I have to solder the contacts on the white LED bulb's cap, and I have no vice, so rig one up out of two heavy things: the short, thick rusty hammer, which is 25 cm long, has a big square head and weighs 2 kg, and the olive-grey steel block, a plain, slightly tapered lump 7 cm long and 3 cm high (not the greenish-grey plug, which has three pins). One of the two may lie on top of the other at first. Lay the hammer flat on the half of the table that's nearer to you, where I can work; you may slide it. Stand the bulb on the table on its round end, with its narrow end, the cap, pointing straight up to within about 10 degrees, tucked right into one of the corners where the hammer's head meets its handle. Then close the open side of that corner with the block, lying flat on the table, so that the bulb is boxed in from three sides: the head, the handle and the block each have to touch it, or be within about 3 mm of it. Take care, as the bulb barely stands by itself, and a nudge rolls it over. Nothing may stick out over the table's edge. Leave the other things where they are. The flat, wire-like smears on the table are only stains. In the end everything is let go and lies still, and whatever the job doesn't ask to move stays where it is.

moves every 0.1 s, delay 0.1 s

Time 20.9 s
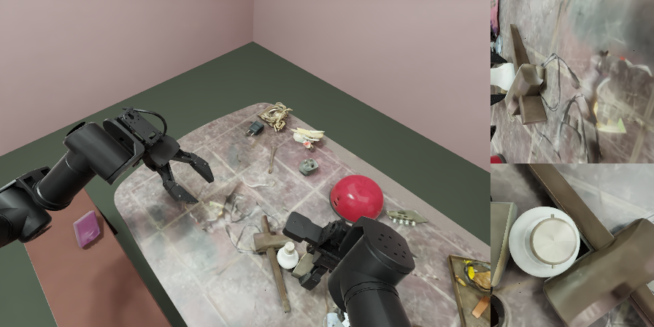C552 R542687307484598507543500590070e531587223 L476654344569562464545502589071e373643321

R500501500500500500523
R500501500500500500520
R499500499500500500510
hold
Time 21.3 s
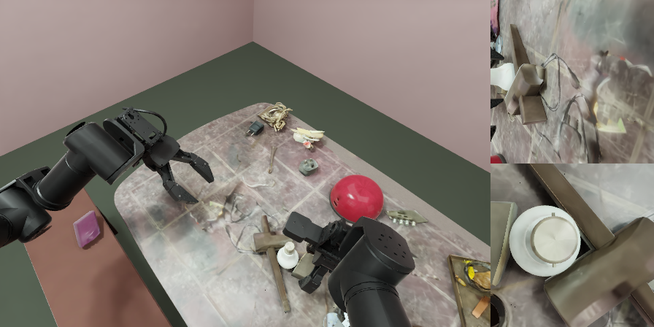C552 R542687307484598508543500590090e531588223 L476654344569562464545502589071e373643321

hold
hold
hold
R503487498
R506474497
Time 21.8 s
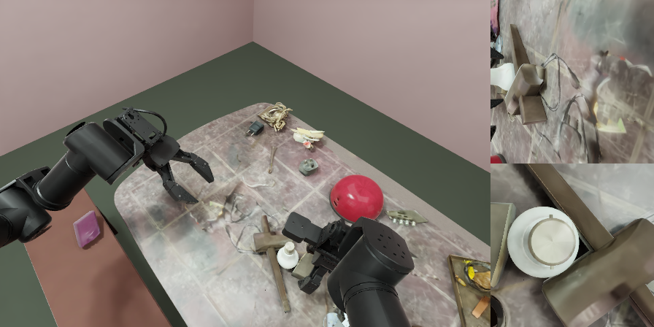C552 R542687307484598507543500590092e531587223 L476654344569562464545502589071e373643321

R510459497
R511452496
R509462498
R506476499
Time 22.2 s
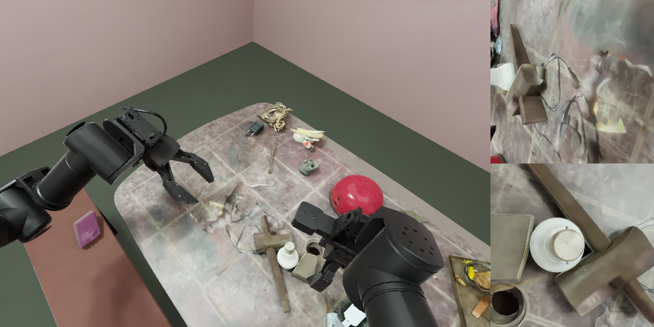C552 R546672305484598507543500590092e533580219 L476654344569562464545502589071e373643321

R501490499
R500496499e501503497
Re501504498
R498501500
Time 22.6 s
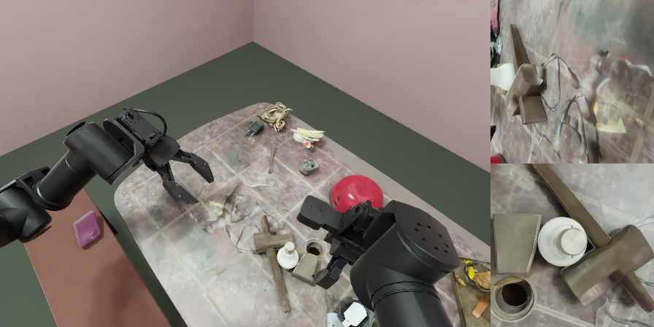C552 R547667305485598508543500590092e534578218 L476654344569562464545502589071e373643321

hold
hold
hold
hold
